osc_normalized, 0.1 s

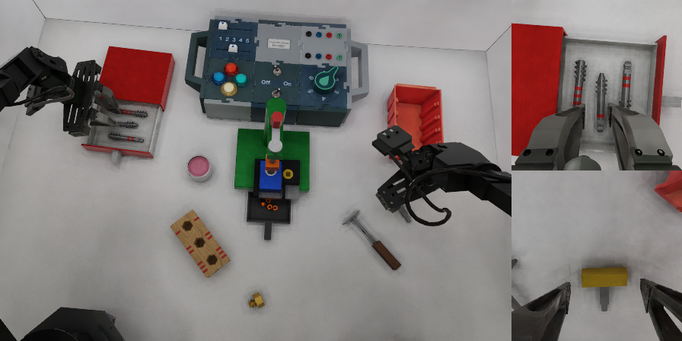R 348 -284 33, -9 -6 -99, 54 -84 1, 64. L 471 344 40, 2 -33 -94, -100 -4 -1, 26. Camera 154 16 774, 29 1 -96, 9 -100 1

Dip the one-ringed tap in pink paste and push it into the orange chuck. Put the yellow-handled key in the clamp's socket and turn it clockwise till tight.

[-0.002, -0.001, -0.017, 0.000, 0.000, 0.000, -0.84, 0.004, -0.006, -0.018, 0.000, 0.000, 0.000, 0.31]
